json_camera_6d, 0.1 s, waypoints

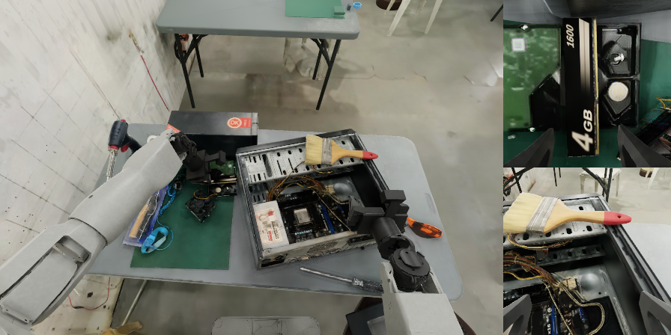R 316 88 671, 3 -57 82, 100 0 -3, 89. L -158 33 898, 31 49 81, 8 84 -54, 53. Base. Head 0 58. Camera 839, -1 -53 -85
{"right": {"position": [0.316, 0.088, 0.671], "rotation": [-0.019, -0.820, -0.572, 0.999, 0.000, -0.034], "gripper": 0.089}, "left": {"position": [-0.158, 0.033, 0.898], "rotation": [0.946, -0.234, -0.223, 0.081, 0.840, -0.536], "gripper": 0.053}, "base": [0.000, 0.000, 0.000], "head": [0.000, 1.012]}

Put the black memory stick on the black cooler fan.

{"right": {"position": [0.316, 0.089, 0.671], "rotation": [-0.019, -0.820, -0.571, 0.999, 0.000, -0.033], "gripper": 0.089}, "left": {"position": [-0.157, 0.036, 0.905], "rotation": [0.943, -0.246, -0.224, 0.090, 0.836, -0.542], "gripper": 0.054}, "base": [-0.001, 0.000, 0.000], "head": [0.000, 1.012]}
